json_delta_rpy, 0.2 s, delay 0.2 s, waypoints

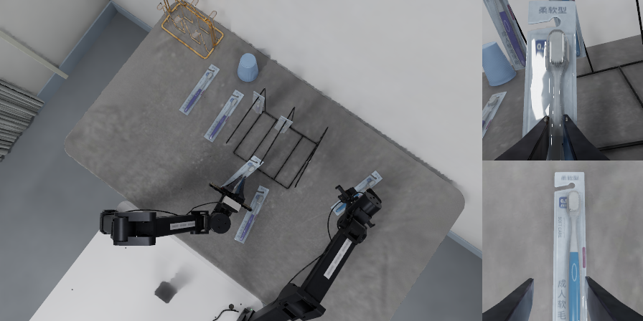R 580 -353 94, 51 -10 -86, -25 -97 -4, 37. L 400 10 113, 99 9 -14, 5 -96 -27, 9. Camera 365 -20 1214, 8 6 -100, 59 -81 -1

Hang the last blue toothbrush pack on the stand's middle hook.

{"right": {"position": {"x": 11.5, "y": -7.7, "z": -14.1}, "rotation": {"roll": -1.5, "pitch": 3.1, "yaw": 0.0}, "grip": 0.41}, "left": {"position": {"x": -22.7, "y": -14.6, "z": 60.1}, "rotation": {"roll": -10.4, "pitch": -17.4, "yaw": -1.8}, "grip": 0.00}}
